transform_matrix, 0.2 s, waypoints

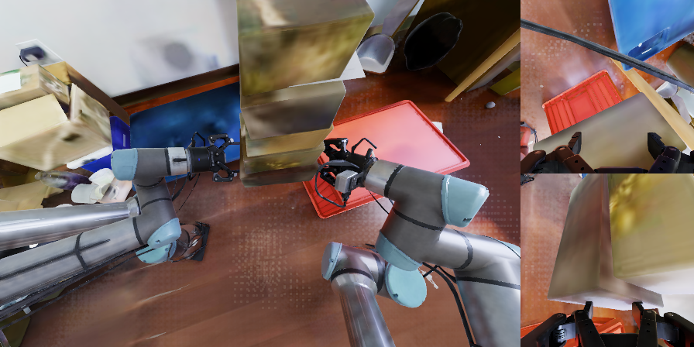R 331 -112 320, 55 61 -58, 64 14 75, 57. L 310 124 307, 40 -78 -48, 88 17 45, 88. Camera 79 6 766, 36 10 -93, 12 -99 -6
right matrix: -0.537 0.641 0.548 0.331 0.783 0.137 0.607 -0.112 0.314 0.755 -0.576 0.320; gripper: 0.057
left matrix: 0.270 0.876 0.399 0.310 0.603 0.169 -0.780 0.124 -0.751 0.451 -0.483 0.307; gripper: 0.088

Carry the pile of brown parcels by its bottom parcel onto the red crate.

right matrix: -0.586 0.627 0.513 0.346 0.742 0.162 0.650 -0.165 0.325 0.762 -0.560 0.334; gripper: 0.056
left matrix: 0.240 0.866 0.439 0.313 0.610 0.218 -0.762 0.065 -0.755 0.450 -0.476 0.323
